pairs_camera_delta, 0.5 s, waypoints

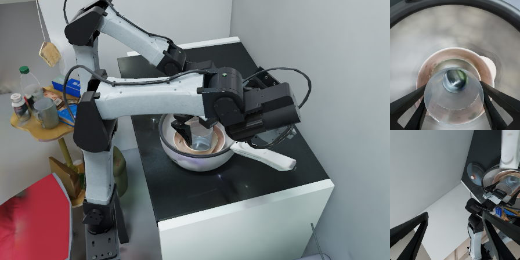R 126 -79 787, 25 -39 89, -58 67 46, 98. L 16 11 1082, 29 86 43, -72 49 -49, 88. Camera 852, 1 -71 -70

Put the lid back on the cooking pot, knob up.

R: position x=+0 y=+0 z=+0 rotation rx=-0.1 ry=+0.0 rz=+0.0 | L: position x=+6 y=-61 z=-41 rotation rx=+0.0 ry=-1.6 rz=-2.5 grip=+1
